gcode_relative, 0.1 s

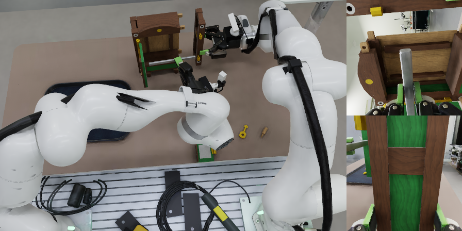R 628 -171 121, -8 100 0, 100 8 1, 73. L 504 -87 191, 94 34 -1, -1 0 -100, 12. Camera -163 -29 1156, 43 -2 -90, -8 -100 -1

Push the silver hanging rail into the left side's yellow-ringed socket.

T1 G91 G1 X0.0 Y0.0 Z0.0 A0.0 B0.0 C0.0 S32.8
T2 G91 G1 X5.2 Y0.6 Z0.2 A0.0 B0.0 C0.0 S0.3
